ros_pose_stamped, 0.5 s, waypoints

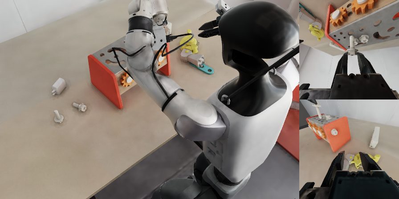R 375 -208 129, 56 72 -40, 76 -64 -8, 38. L 396 22 220, 55 -15 -82, 29 96 1, 22. Camera -220 415 780, 52 -35 -78, -55 -83 0
right_pose: {position: {x: 0.3746, y: -0.2085, z: 0.1291}, orientation: {x: -0.768, y: -0.333, z: -0.481, w: 0.261}}
right_gripper: {position: 0.0377}
left_pose: {position: {x: 0.3960, y: 0.0220, z: 0.2204}, orientation: {x: 0.142, y: 0.944, z: -0.038, w: 0.295}}
left_gripper: {position: 0.0225}

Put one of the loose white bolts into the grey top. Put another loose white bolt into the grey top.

right_pose: {position: {x: 0.3747, y: -0.2083, z: 0.1293}, orientation: {x: -0.769, y: -0.333, z: -0.480, w: 0.261}}
right_gripper: {position: 0.0385}
left_pose: {position: {x: 0.3953, y: 0.0188, z: 0.2150}, orientation: {x: 0.146, y: 0.943, z: -0.041, w: 0.296}}
left_gripper: {position: 0.0058}
